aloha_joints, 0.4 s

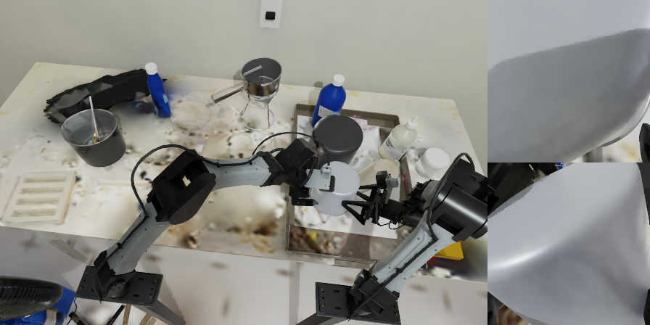R joints -34 116 52 -57 -73 -96, 282 -319 105, 44 86 -25, 75 -51 -42, 97. L joints -52 137 104 -13 16 42, 315 -219 96, 16 -71 -69, -94 10 -31, 98. Camera -146 -8 888, 56 2 -83, 6 -100 2
[-0.913, 2.387, 1.811, -0.225, 0.286, 0.728, 1.00, -0.589, 2.016, 0.900, -0.990, -1.270, -1.669, 0.99]

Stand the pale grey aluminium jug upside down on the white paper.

[-0.959, 2.441, 1.771, 0.004, 0.312, 0.755, 1.00, -0.578, 2.138, 0.885, -0.894, -1.333, -1.713, 1.00]
